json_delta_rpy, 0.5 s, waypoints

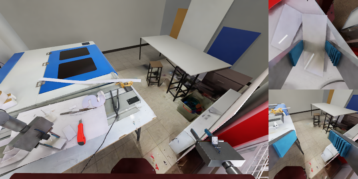R 266 -384 104, 93 1 -38, 0 -100 -1, 74. L 232 487 31, -5 -26 -96, -98 19 0, 49. Base. Camera 59 0 648, 71 0 -70, 0 -100 1

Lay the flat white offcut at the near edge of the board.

{"right": {"position": {"x": 0.1, "y": 0.2, "z": -0.1}}, "left": {"position": {"x": -3.9, "y": 3.1, "z": -14.0}, "rotation": {"roll": 0.2, "pitch": 0.2, "yaw": 0.4}, "grip": 0.08}}
